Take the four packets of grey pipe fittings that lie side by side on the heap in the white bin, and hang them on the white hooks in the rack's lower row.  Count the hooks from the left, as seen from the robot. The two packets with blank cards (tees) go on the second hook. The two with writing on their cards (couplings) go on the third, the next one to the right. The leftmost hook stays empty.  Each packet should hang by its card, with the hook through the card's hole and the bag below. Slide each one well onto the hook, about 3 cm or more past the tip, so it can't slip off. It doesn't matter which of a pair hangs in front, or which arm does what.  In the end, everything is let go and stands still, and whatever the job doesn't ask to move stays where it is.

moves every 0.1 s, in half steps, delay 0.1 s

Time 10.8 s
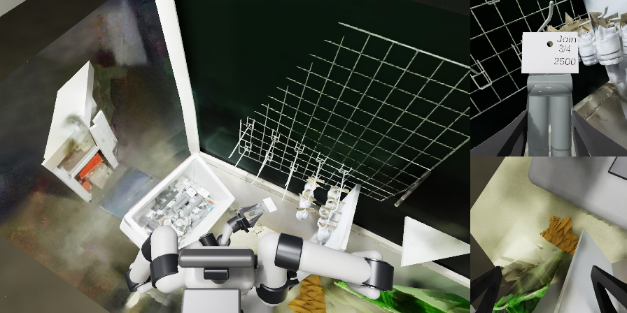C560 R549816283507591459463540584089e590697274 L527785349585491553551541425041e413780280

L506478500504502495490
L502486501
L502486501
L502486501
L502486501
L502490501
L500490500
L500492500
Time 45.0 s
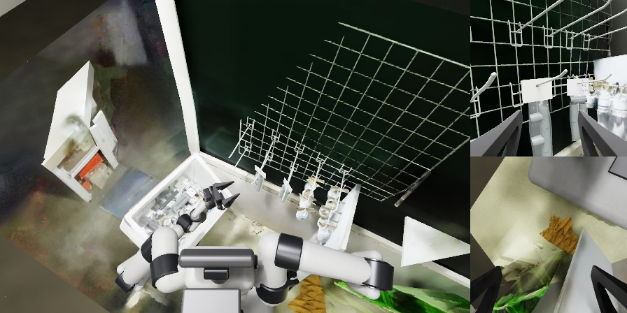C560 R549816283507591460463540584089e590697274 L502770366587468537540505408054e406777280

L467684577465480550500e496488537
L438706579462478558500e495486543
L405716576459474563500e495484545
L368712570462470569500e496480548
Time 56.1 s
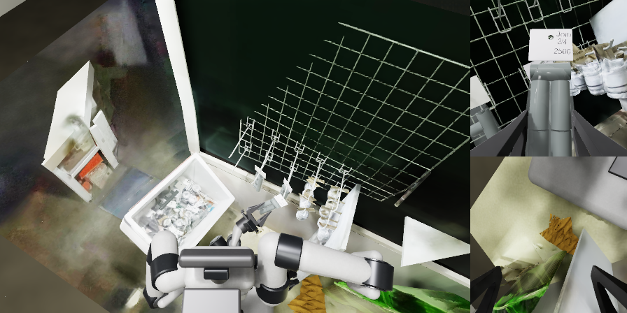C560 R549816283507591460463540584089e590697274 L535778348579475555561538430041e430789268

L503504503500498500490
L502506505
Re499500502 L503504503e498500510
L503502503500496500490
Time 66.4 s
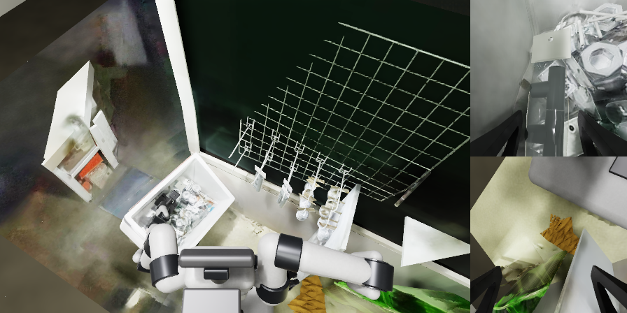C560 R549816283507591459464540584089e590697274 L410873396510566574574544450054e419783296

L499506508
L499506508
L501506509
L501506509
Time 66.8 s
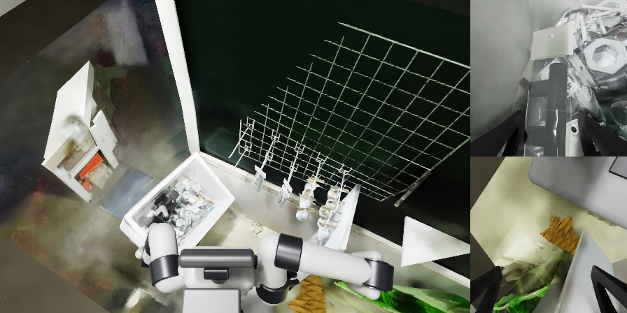C560 R549816283507591459464540584089e590697274 L409875397510566574574545450054e421783300

L501504507
L502500505499500497474
L504498506499500497474
L503500503499500497484
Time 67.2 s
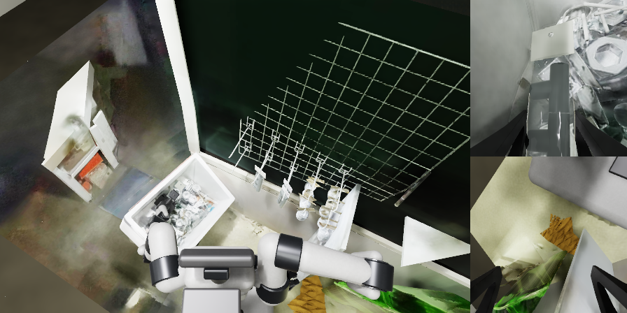C560 R549816283507591459464540584089e590697274 L408876398510566574575544450044e422782303

L503498503499500497484
L504498501499502497484
hold
hold
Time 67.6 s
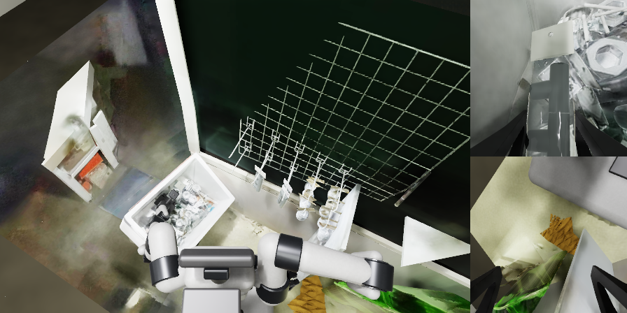C560 R549816283507591459464540584089e590697274 L409876398511566574575543450044e423782303

hold
hold
L504480495
L510462491
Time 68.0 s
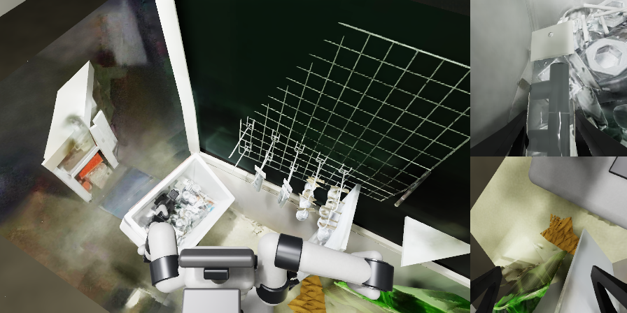C560 R549816283507591459464540584089e590697274 L409874399511566574576543451044e420782299

L515438474
L510428454
L535426450501508496490
L552434452506516491490
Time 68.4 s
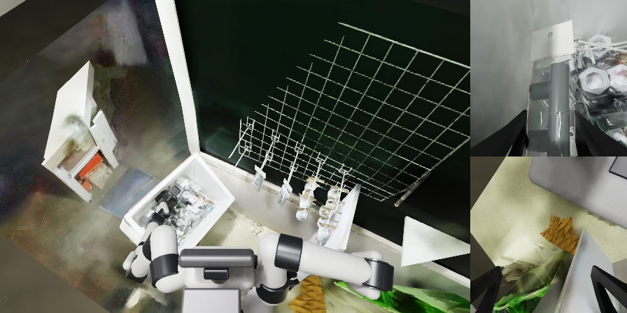C560 R549816283507591459464540584089e590697274 L415859396515565575575542449044e410780286

L564442448505520487490
L570446450505520483490
L569442457507522481490
L575438459509524482490
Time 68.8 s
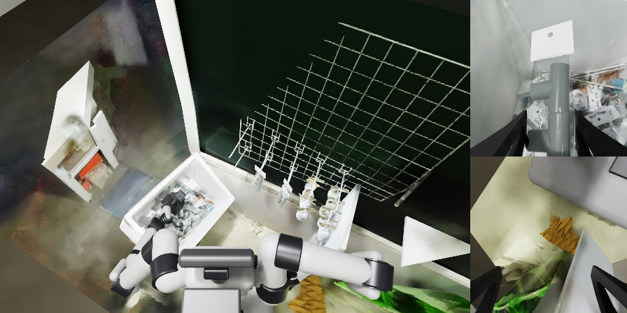C560 R549816283507591459464540584089e590697274 L433844386536557574571535439044e402774274

L577438460509524482490
L578438460510522480490
L578438462514520482490
L578436462516518481490
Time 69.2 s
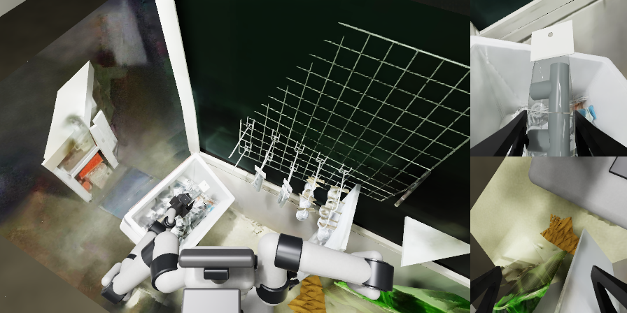C560 R549816283507591459464540584089e590697274 L451830379555544571565531430044e398771269

L577436464519514480490
L575432468519510480490
L576430472523508479490
L578428473526506478490
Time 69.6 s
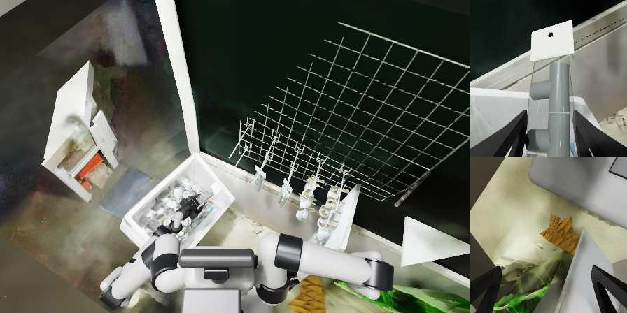C560 R549816283507591459464540584089e590697274 L465817373567528569562531428044e399771266

L575430474529500477490e528524485
L574426478531498476490e534530486
L568426482531496476490
L564424487534494475490
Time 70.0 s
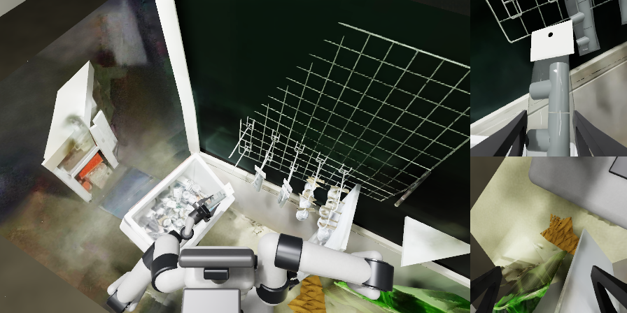C560 R549816283507591459464540584089e590697274 L483801366572500570565536433044e406777262

L565428483531494476490
L560434485529492477490
L548450489523492479490
L540458490520494482490
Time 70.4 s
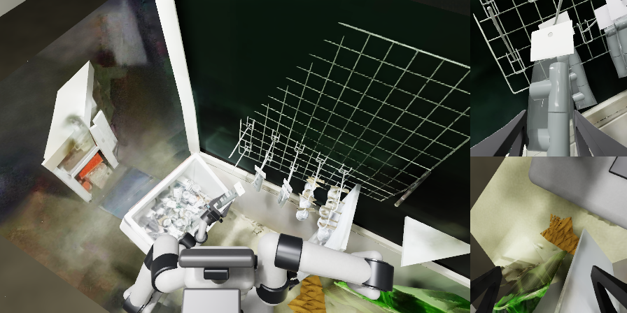C560 R549816283507591459464540584089e590697274 L495788363569477568571538441044e416783260

L528470494515494489490
L521478496510496491490
L509490499505496493490
Le516506493
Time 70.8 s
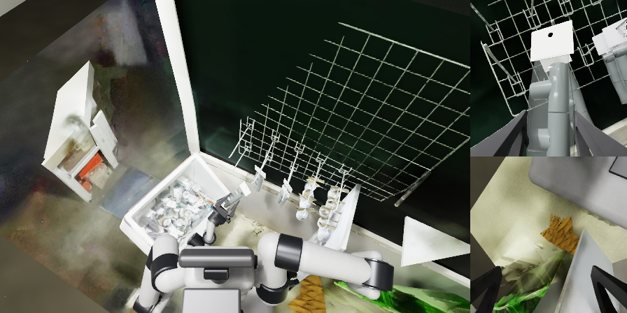C560 R549816283507591459464540584089e590697274 L501782361566465567575538446044e423787260

L497504503
L498504499
L498506499
L498506499
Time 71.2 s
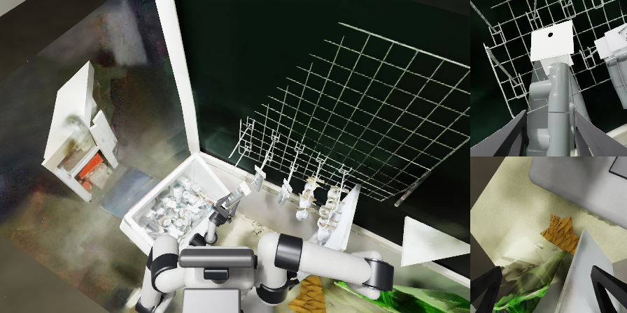C560 R549816283507591459464540584089e590697274 L501781361565464567576537447044e425788259

L498506499
hold
hold
hold
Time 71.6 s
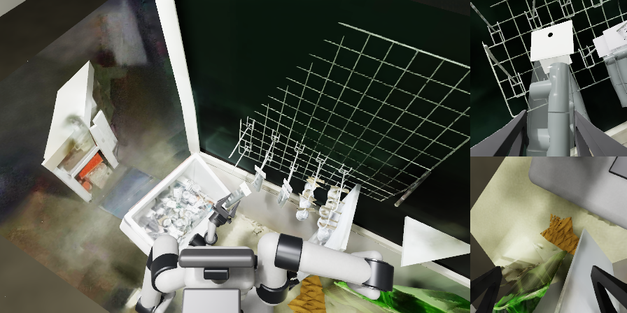C560 R549816283507591459464540584089e590697274 L501782361565464567576537447044e425788259

hold
L506490502502498501490
L511480504504494501490
L515474506501494498490
L515464506500496496490
L512476507501496496490
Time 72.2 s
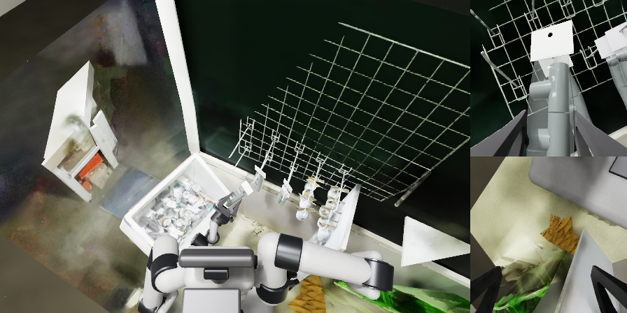C560 R549816283507591459464540584089e590697274 L504778362563464569577539449044e428789258

L509488506e526508495
L507494505e524506494
L507502503501498498490
L507502503
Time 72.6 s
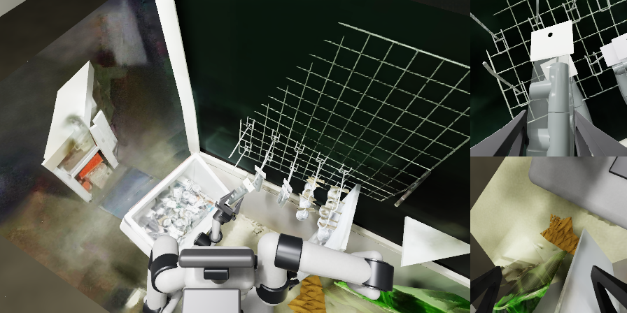C560 R549816283507591459464540584089e590697274 L505776363561462569579538452044e431790258

L507502503
L505498504
L504500501501498498490
L504498501
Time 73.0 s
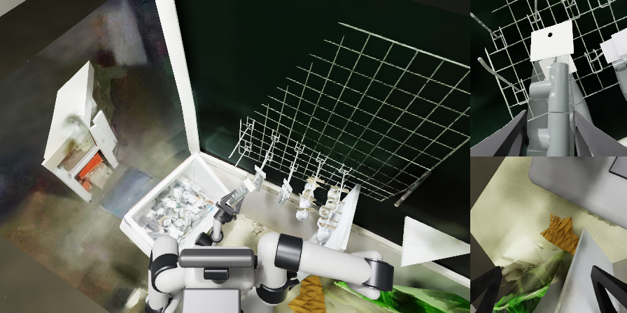C560 R549816283507591459464540584089e590697274 L506778364561462570579539452044e433790258

L502496501
L503496499
L501494498
L501494498
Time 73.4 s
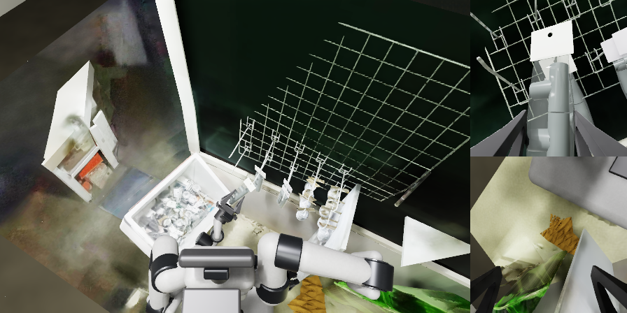C560 R549816283507591459464540584089e590697274 L506778364560462570579538453044e433790258

L500496500
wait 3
L503498499
L505498498
L506500500
L503502503
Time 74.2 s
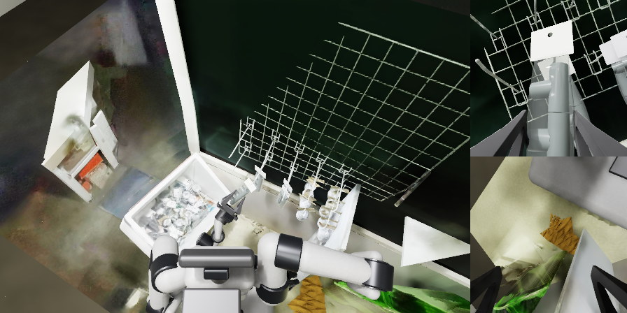C560 R549816283507591459464540584089e590697274 L507777363560461570580538452044e434790258

L502502505501498498490
L502504505e519504495
L505502504e519504495
L506502500
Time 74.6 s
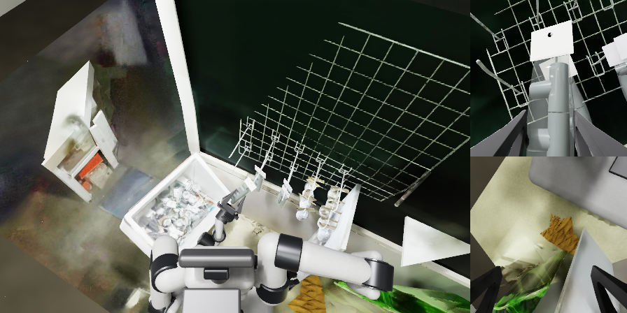C560 R549816283507591459464540584089e590697274 L507777364558460570581536454044e435791258

L506508500499500502490
L508510501
L506508502500498500490
L506506502
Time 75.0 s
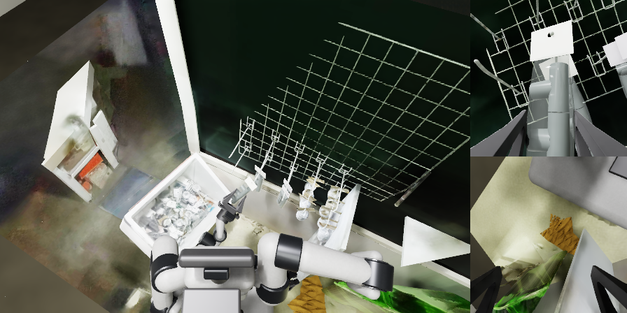C560 R549816283507591459464540584089e590697274 L508777365558460571581537455044e437791258

L504506501
hold
hold
hold
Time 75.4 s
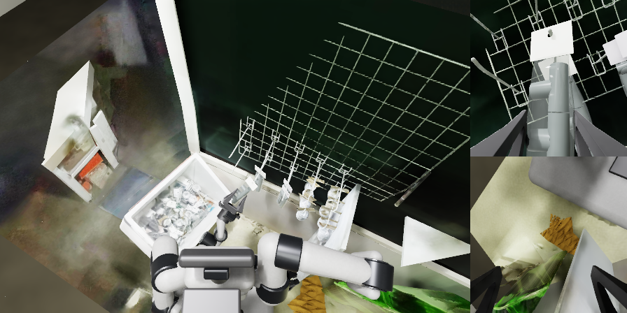C560 R549816283507591459464540584089e590697274 L508778365558460571581537455044e438792258

L506504502
L510506506
L512508513
L512510518
Re501502503 L507506514e507504516
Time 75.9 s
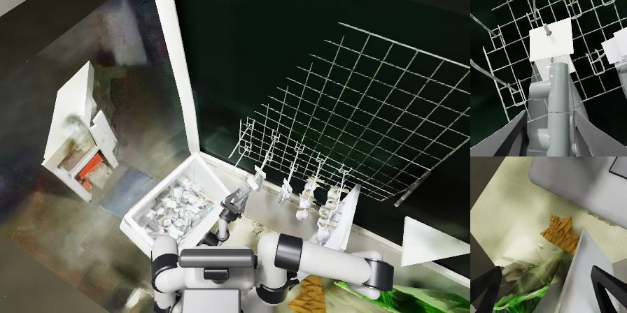C560 R549816283507591459464540584089e590697274 L510779366558459571581536455044e440792259

L512510518500496496490e522506515
Re501502503 L509510514500496496490e507504520
Re501502503 L505506509e487500523
L507506514500496496490
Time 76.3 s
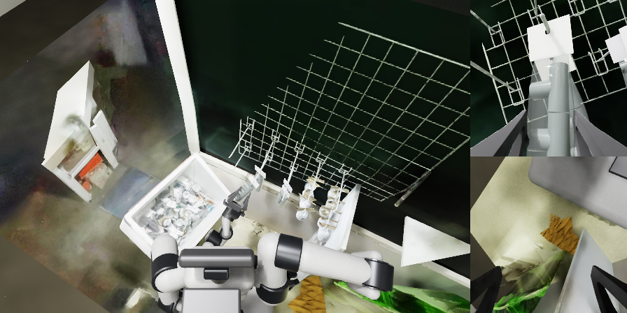C560 R549816283507591459464540584089e590697274 L512780368555457572583534457044e443793263

Re501502503 L510512513e502502522
Re501502503 L506506507e487500523
L509506516500494496490
Re501502503 L509512514e503502525
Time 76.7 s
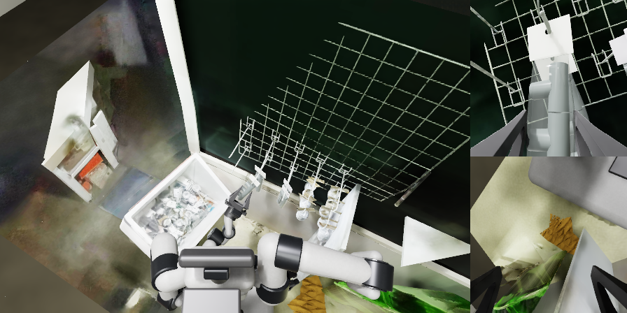C560 R549816283507591459464540584089e590697274 L514781371551456574586531459044e442793268

Re501502503 L506504507e490498524
L510506517500496496490
Re501502503 L509512516e507502526
L514508514499496493490
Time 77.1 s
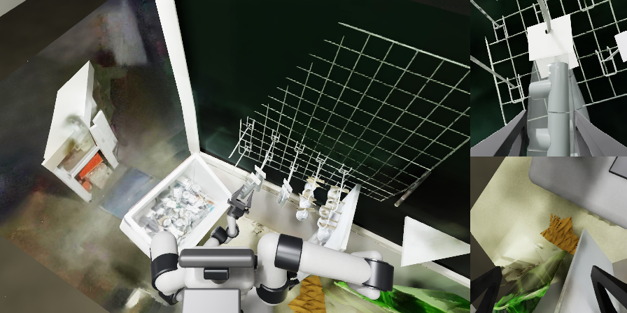C560 R549816283507591459464540584089e590697274 L516782372547454575588526461044e443794272

Re501502503 L506506511e502500522
L511508515498496495490
L509506516500496496490
L504506510
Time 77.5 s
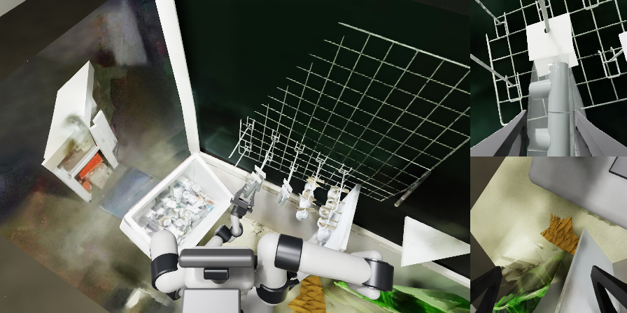C560 R549816283507591459464540584089e590697274 L518783374544452576590523463044e445794275

L501504503
hold
L497502503
L497502503
L499502502500500500514
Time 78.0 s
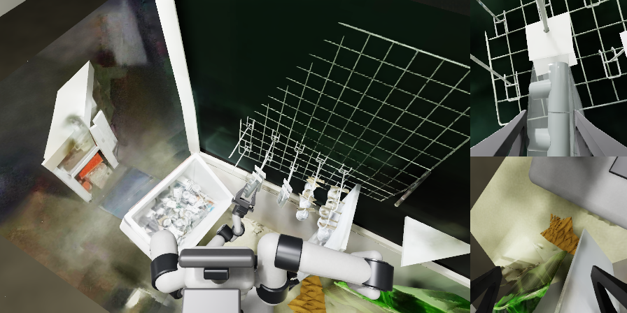C560 R549816283507591459464541584089e590697274 L519783375544452576590523463044e446794276

L499502502500500500512
L499500502500500500510
hold
hold
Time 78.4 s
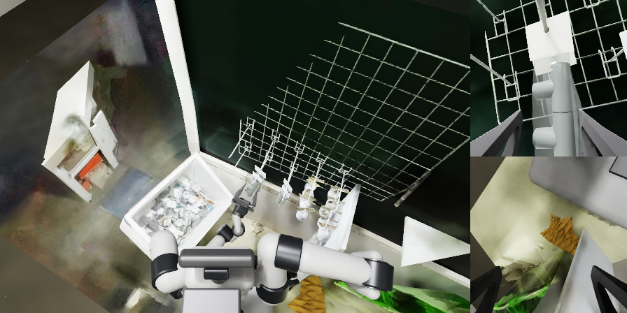C560 R549816283507591459464541584089e590697274 L519783375544452576590522463054e446794276

hold
L492492488
L486482477
L477472461497504501500
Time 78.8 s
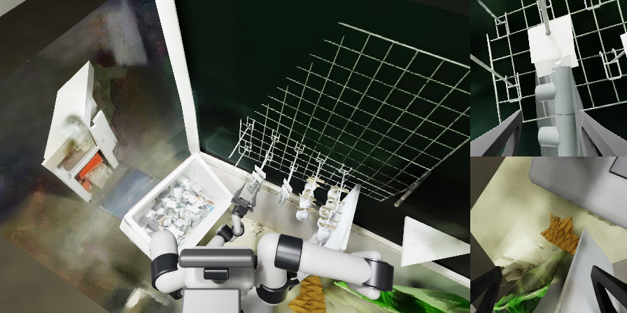C560 R549816283507591459464541584089e590697274 L517781373543451576590523464054e444794273

L470470451495508502500
L472472452493520501500e459488436
L474482464491528501500e463488442
L472490474491522501500
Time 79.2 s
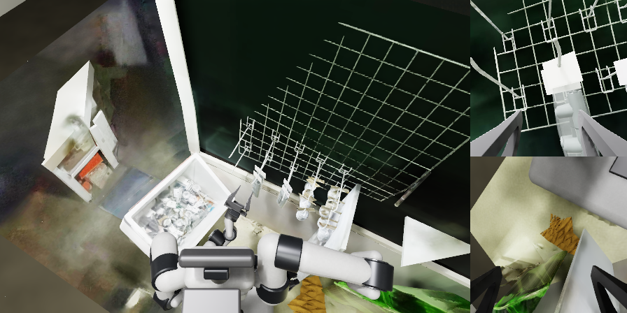C560 R549816283507591459464541584089e590697274 L510775366550454573586520453054e436792266

L480486475494522500500
L485488483496518500500
L490496487497512503500e483492484
L499496493497508501500e500498485
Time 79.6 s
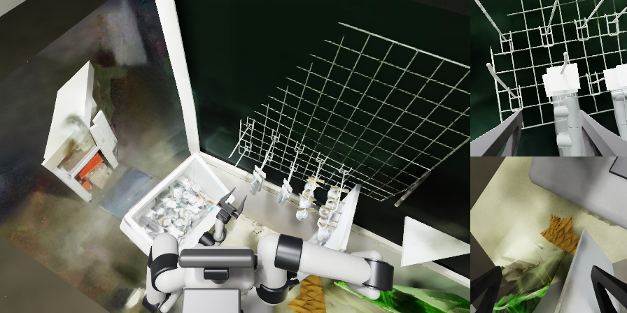C560 R549816283507591459464541584089e590697274 L506772363558455568580520444054e430790262

L501500496
L503502497
L503500497
L505500498
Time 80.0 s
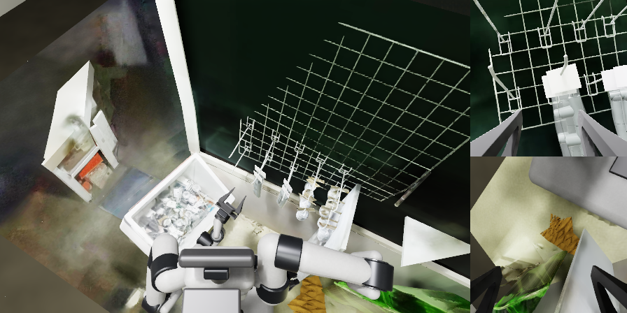C560 R549816283507591459464541584089e590697274 L506772362559456568580519443054e430790261

hold
hold
hold
hold
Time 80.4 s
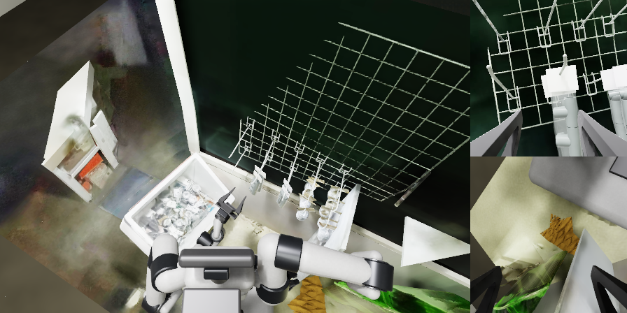C560 R549816283507591459464541584089e590697274 L506772362559456568580518442054e430790261

hold
hold
hold
hold
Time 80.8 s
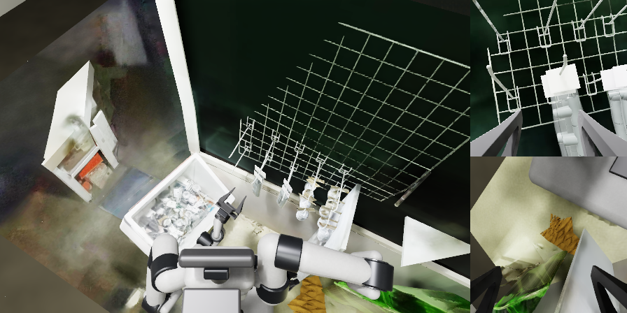C560 R549816283507591459464541584089e590697274 L506772362559456568580518442054e430790261

hold
hold
hold
hold
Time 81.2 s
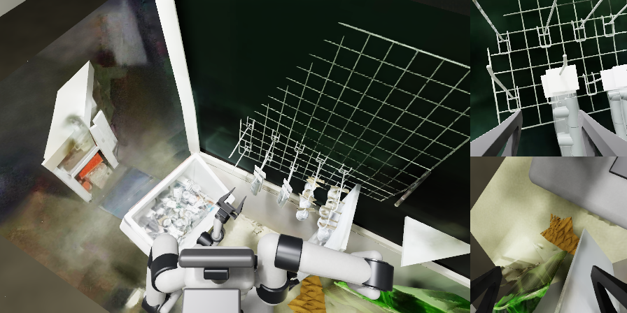C560 R549816283507591459464541584089e590697274 L506772362559456568580518442054e430790261

hold
hold
hold
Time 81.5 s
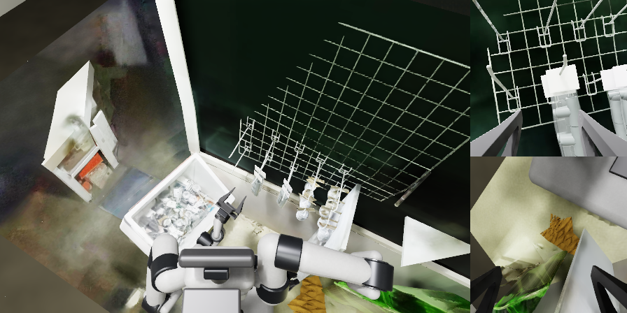C560 R549816283507591459464541584089e590697274 L506772362559456568580518442054e430790261

hold
hold
hold
hold
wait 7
done
